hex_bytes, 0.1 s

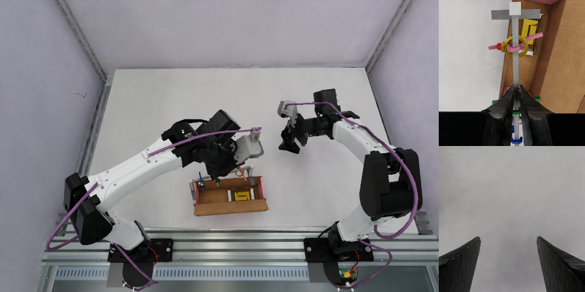R 184 846 511, -73 62 27, 34 0 94, 65. L -11 761 350, 47 87 13, 24 2 -97, 6. Camera 946, -3 87 50, 100 4 0

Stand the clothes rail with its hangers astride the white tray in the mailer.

8008008008008008003B28198248107DB807847FFF
